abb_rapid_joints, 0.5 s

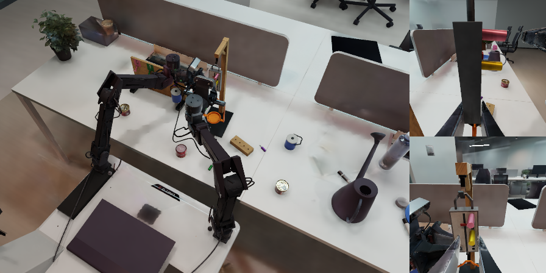R joints 52 85 65 24 44 -3, 386 -34 354, 99 12 1, 12 -99 -1, 22. L joints -16 114 86 27 67 2, 453 8 281, 12 -99 -1, -99 -12 3, 18. Camera -399 -448 1189, 53 30 -80, 49 -87 0
T_ROB_R: MoveAbsJ [51.6,85.3,65.1,24.1,44.0,-2.5], vmax, fine, tool0;
T_ROB_R: g_MoveTo 22.1;
T_ROB_L: MoveAbsJ [-15.9,114.0,85.6,26.9,66.7,2.3], vmax, fine, tool0;
T_ROB_L: g_MoveTo 18.0;

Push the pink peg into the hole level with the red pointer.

T_ROB_R: MoveAbsJ [49.7,88.4,70.7,19.0,42.9,-1.6], vmax, fine, tool0;
T_ROB_R: g_MoveTo 21.6;
T_ROB_L: g_MoveTo 0.1;
